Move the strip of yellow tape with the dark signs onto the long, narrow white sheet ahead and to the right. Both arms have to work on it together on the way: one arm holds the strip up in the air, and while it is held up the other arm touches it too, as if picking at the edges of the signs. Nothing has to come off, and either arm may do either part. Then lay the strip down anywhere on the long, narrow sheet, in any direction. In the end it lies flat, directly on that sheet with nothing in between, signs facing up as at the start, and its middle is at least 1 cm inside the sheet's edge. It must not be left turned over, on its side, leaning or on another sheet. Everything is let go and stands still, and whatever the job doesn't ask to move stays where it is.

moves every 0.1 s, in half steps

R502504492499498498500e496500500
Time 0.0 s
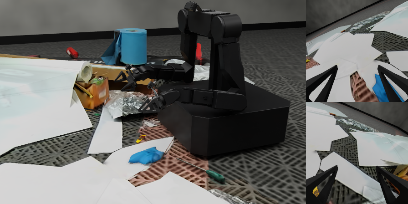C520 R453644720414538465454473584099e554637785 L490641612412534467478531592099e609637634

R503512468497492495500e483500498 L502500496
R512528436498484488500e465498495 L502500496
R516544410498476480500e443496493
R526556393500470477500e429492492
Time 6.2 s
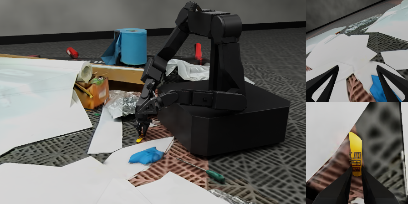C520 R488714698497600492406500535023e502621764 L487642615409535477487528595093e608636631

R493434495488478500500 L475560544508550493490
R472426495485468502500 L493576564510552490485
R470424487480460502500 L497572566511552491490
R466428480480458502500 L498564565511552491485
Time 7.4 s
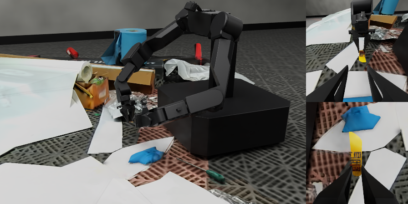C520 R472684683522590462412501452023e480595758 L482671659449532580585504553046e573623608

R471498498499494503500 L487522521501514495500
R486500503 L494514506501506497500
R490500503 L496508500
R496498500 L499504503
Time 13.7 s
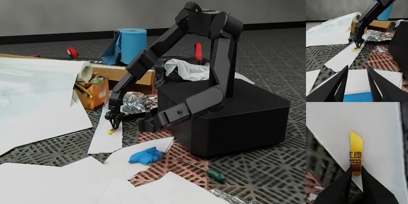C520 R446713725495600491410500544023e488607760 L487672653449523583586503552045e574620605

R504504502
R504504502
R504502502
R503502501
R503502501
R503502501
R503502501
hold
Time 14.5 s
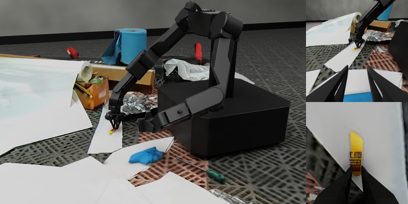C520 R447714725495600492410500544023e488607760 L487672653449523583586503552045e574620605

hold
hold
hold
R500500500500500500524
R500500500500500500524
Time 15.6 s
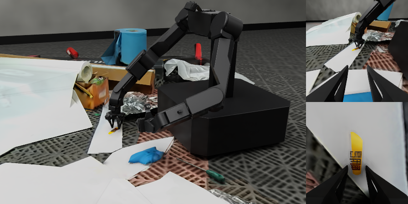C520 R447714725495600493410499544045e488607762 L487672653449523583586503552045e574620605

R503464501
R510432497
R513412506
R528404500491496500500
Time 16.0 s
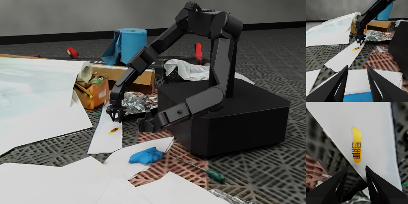C520 R449702729496600496411498545045e489604776 L487672653449523583586503552045e574620605

R540406493491496500500
R543428491491496500500
R537446493491496500500
R521470497
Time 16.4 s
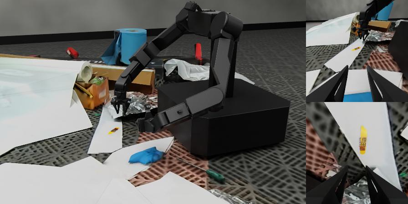C520 R456691728496600493410499543045e491600788 L487672653449523583586503552045e574620605

R507482496
R497490499
R497492502
R497492502
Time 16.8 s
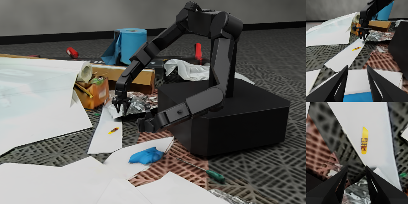C520 R457690728496600492410499543045e491600789 L487672653449523583586503552045e574620605

R497492502
R498494504
R498496504
hold
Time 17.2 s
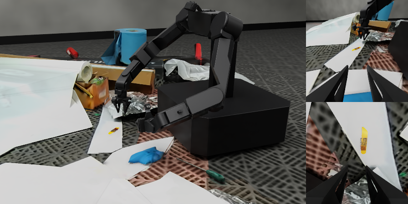C520 R457689728496600492410500543045e491600790 L487672653449523583586503552045e574620605

hold
hold
hold
hold
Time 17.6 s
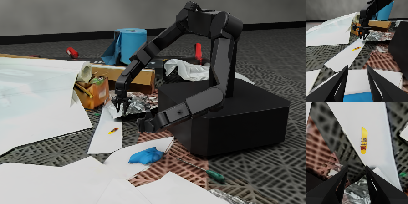C520 R457689728496600491410500543045e491600790 L487672653449523583586503552045e574620605

hold
hold
hold
hold
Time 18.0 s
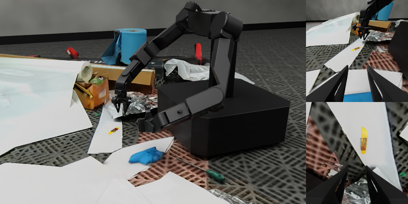C520 R457689728496600492410500543045e491600790 L487672653449523583586503552045e574620605

hold
hold
hold
hold
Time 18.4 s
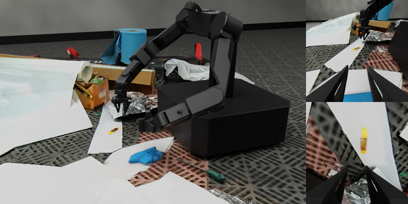C520 R457689728496600491410500543045e491600790 L487672653449523583586503552045e574620605

done
